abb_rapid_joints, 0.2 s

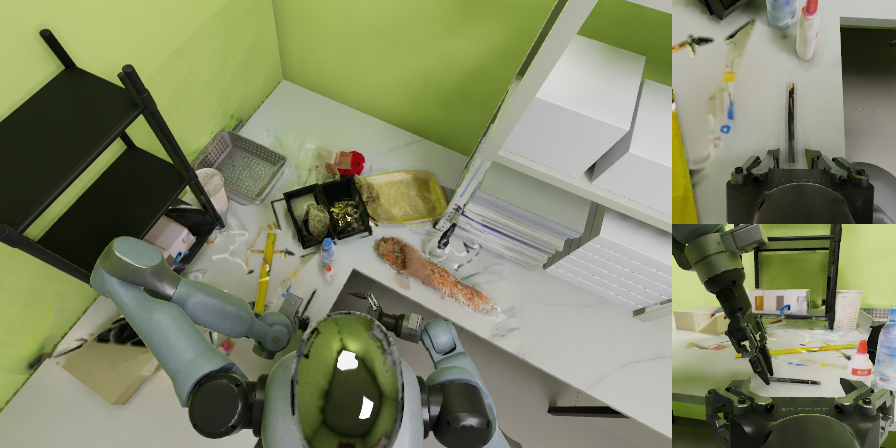R joints -89 59 23 113 13 7 -53, 266 -13 70, 29 93 -20, 95 -30 0, 103. L joints 147 45 -67 -140 -114 -5 -58, 261 112 14, 34 -16 -93, -43 -90 0, 32. Camera -4 18 1211, 44 -1 -90, 1 -100 1
T_ROB_R: MoveAbsJ [-89.2,59.4,23.2,112.8,13.4,7.1,-53.3], vmax, fine, tool0;
T_ROB_R: g_MoveTo 103.2;
T_ROB_L: MoveAbsJ [146.8,44.8,-67.4,-139.8,-114.0,-4.7,-57.8], vmax, fine, tool0;
T_ROB_L: g_MoveTo 31.5;

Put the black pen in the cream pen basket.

T_ROB_L: MoveAbsJ [147.2,44.8,-67.1,-139.1,-113.5,-4.8,-57.3], vmax, fine, tool0;
T_ROB_L: g_MoveTo 18.7;
